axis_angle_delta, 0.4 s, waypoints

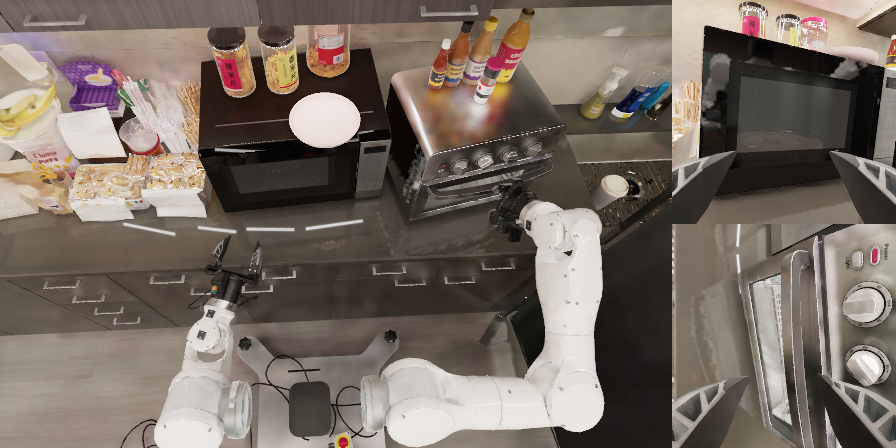R 452 -470 272, 67 14 -73, 73 4 68, 53. L 427 177 145, 95 -27 14, -28 -96 8, 78. Camera -48 -46 1143, 46 -3 -89, -4 -100 1

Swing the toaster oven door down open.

right position: 0.9 -2.4 0.4; rotation: -0.91 -0.33 0.24 4.2; gripper: 5.3
